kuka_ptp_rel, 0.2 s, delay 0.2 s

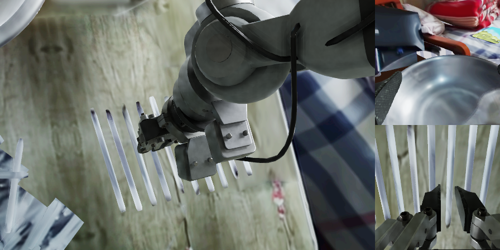R joints 34 70 -115 98 -22 15 -35, 367 -124 33, 0 0 -100, -21 98 0, 19. L joints 77 -76 -29 -115 -12 21 3, 541 209 246, 96 -14 -26, -15 -99 -2, 100. Camera 133 199 849, 28 -41 -87, -13 -91 39

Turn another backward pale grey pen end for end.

R: PTP_REL {A1 0.38, A2 -0.88, A3 -0.58, A4 -0.08, A5 -0.81, A6 0.65, A7 0.71}
R: GRIP(20.2)
